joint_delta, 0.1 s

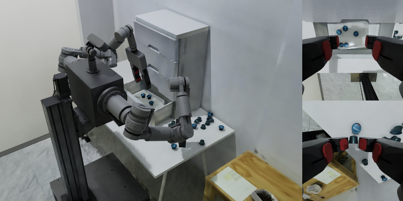R joints 155 -86 44 88 56 -126 103, 403 -295 63, 0 0 -100, 67 75 0, 14. L joints -159 -94 140 -99 -53 130 -77, 468 223 231, 23 0 -97, -5 -100 -1, 106. Camera -550 -1267 1316, 49 67 -56, 81 -59 0

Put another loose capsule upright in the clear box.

R512501503501516500474491 L502496494503498489503500
